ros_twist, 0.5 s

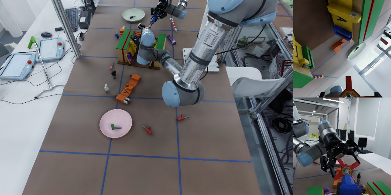R 373 -129 277, 40 90 -15, 92 -40 4, 26. L 423 -23 254, 6 -90 -42, 77 -23 59, 83. Camera 377 1112 1026, 3 -58 -82, -100 -4 0

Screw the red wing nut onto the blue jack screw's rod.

right_twist: {linear: {x: 0.003, y: 0.008, z: -0.002}, angular: {x: 0.00, y: 0.00, z: 0.00}}
right_gripper: {position: 0.000}
left_twist: {linear: {x: 0.000, y: 0.000, z: 0.000}, angular: {x: 0.00, y: 0.00, z: 0.00}}
left_gripper: {position: 0.044}
